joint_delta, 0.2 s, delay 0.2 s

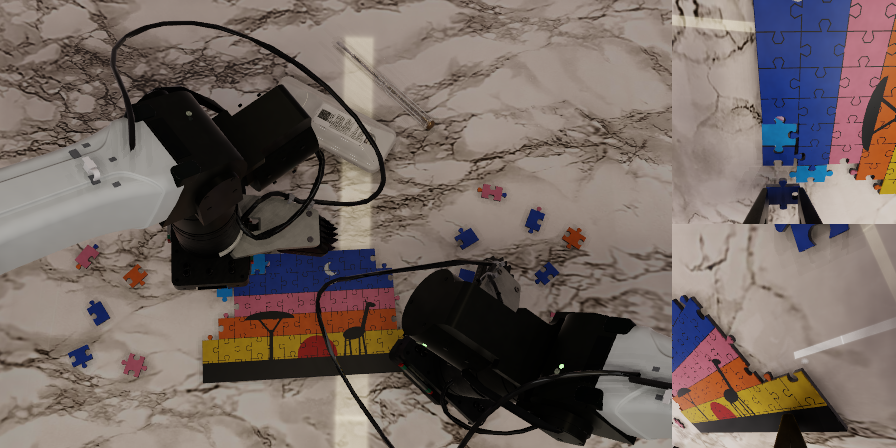R joints 65 94 42 -9 -2 100, 152 -83 17, 19 44 -88, -54 -70 -47, 0. L joints -51 121 89 -60 2 34, 240 97 27, -4 0 -100, -100 -8 4, 18. Camera -2 -4 859, 32 -1 -95, 2 -100 2

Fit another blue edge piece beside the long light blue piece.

R494506502481514503500 L499502497510499494498
